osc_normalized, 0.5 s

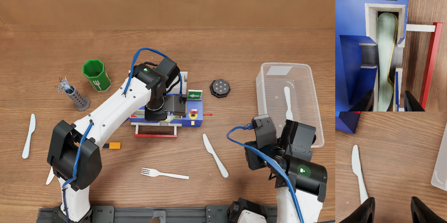R 201 -275 174, 43 10 -90, 25 -97 1, 36. L 327 4 103, -1 -7 -100, -100 1 1, 30. Camera 53 -32 861, 35 1 -94, -1 -100 -1

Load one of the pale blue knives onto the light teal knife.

[-0.047, 0.181, -0.191, -0.064, 0.202, 0.163, 0.12, -0.076, 0.198, 0.313, -0.071, -0.055, 0.221, 0.35]
